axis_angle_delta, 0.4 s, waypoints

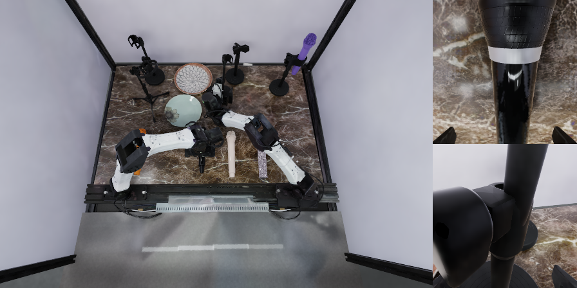R 542 -62 67, 93 -33 -16, -32 -94 10, 93. L 186 54 37, 9 4 -100, 0 -100 -4, 92. Camera -144 -14 1034, 35 -1 -94, -1 -100 1

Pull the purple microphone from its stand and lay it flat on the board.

right position: -1.6 0.6 1.7; rotation: 0.81 -0.58 -0.09 5.5; gripper: 9.3
left position: 4.1 -1.8 14.1; rotation: -0.52 -0.80 -0.30 23.7; gripper: 9.3
